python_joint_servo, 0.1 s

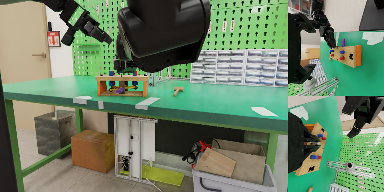R joints 4 -20 33 -110 -14 21 4, 465 14 124, 74 62 -26, 64 -77 1, 12. L joints -75 60 -88 -115 -112 -32 17, 458 69 235, 25 -72 -64, 95 32 0, 108. Camera -280 -426 172, 90 40 -19, 41 -91 0
right.servo_j([0.067, -0.357, 0.570, -1.918, -0.249, 0.358, 0.062])
right.gripper.move(0.012)
left.servo_j([-1.306, 1.040, -1.530, -2.005, -1.951, -0.557, 0.302])
left.gripper.move(0.108)

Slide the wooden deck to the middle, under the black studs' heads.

right.servo_j([0.061, -0.363, 0.582, -1.901, -0.253, 0.340, 0.054])
right.gripper.move(0.000)
